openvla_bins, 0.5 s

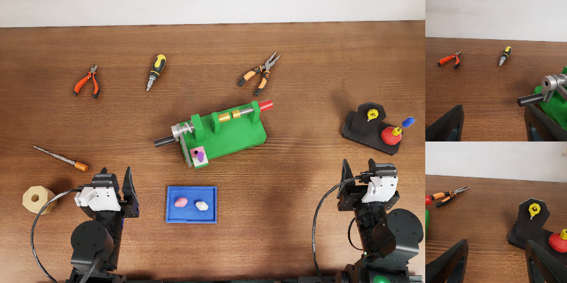R 307 51 743, 2 -82 57, 100 -2 -6, 50. L -203 67 747, 0 -83 55, 100 -3 -5, 50. Camera 883, -1 -36 -93

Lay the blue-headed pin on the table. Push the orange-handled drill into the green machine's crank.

142 114 134 84 161 87 118 104 124 151 88 132 71 117
